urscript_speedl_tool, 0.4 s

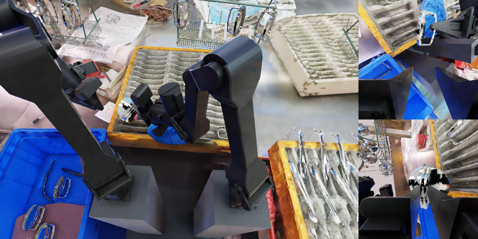R -142 520 381, -82 35 46, 30 94 -16, 10. L -244 466 345, 48 85 -20, 74 -52 -43, 38. Camera 737, 0 84 54, 100 -1 0

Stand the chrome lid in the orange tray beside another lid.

speedl(in_tool([-0.118, -0.010, 0.011, 0.10, -0.27, -0.02]), a=5) # right
rq_move(247) # right
speedl(in_tool([0.000, 0.000, 0.000, 0.00, 0.00, 0.00]), a=5) # left
rq_move(142) # left
